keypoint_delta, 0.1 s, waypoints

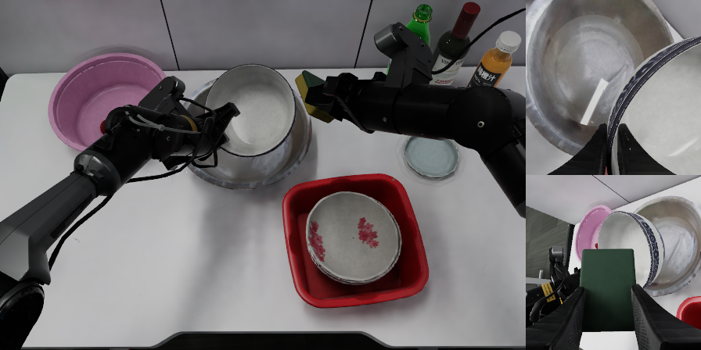R 71 503 365, -64 57 52, 71 70 11, 34. L -89 670 409, 31 83 46, 76 -51 40, 8. Camera 846, -2 89 45, 100 2 0

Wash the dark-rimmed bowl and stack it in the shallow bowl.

R541537513555536528508486515 L510510548467534456480519454
